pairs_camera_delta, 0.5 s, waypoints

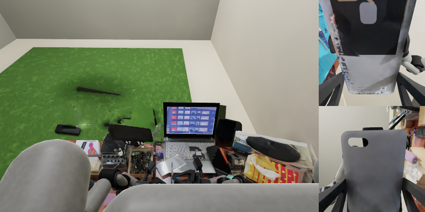R 61 300 628, -98 -12 13, 0 70 71, 71. L 43 332 596, 99 9 -9, 0 -70 -72, 71. Base. Camera 863, 0 -70 -72

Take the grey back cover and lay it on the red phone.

R: position x=-1 y=+4 z=-1 rotation rx=+0.1 ry=-0.3 rz=+0.1 grip=-8 | L: rotation rx=+0.1 ry=+0.4 rz=-0.8 grip=+19 | base forward=+0 left=+0 turn_left=+0.0
